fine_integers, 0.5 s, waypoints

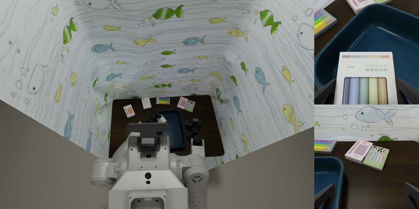R 423 -341 157, 93 0 -36, 1 -100 1, 89. L 446 -75 112, 46 -61 -64, -80 -60 0, 74. Camera -90 -28 1421, 47 -2 -88, -3 -100 1
42347,-34114,15739,25866,132,17785,8896,44617,-7541,11158,22795,-11312,10695,7447

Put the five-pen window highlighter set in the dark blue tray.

42349,-34111,15756,25863,135,17788,8893,33397,-17493,9024,18703,-15591,8765,5874
